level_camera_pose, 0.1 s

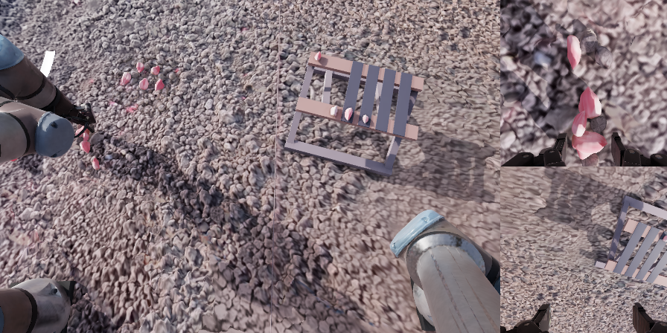R 523 346 332, -4 88 47, -100 -1 -5, 87. L -461 739 375, 0 100 0, -95 0 -32, 51. Camera 764, 1 94 34, 100 -1 0
R631586333496588547400499495087 L385685344500600500405500468051

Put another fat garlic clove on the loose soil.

R631586333496588547400499495088 L385686344500600500405500468011
